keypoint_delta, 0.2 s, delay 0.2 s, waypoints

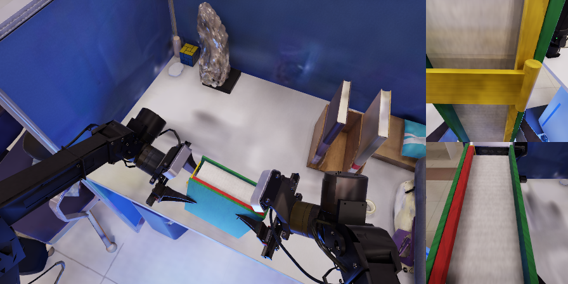R 67 530 174, -78 48 39, 45 0 89, 56. L -34 578 223, 85 31 -43, -45 -2 -90, 56. Camera 747, 0 86 51, 100 0 0

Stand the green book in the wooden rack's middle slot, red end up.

R501501500518501537481501463 L501499500485499471514499528
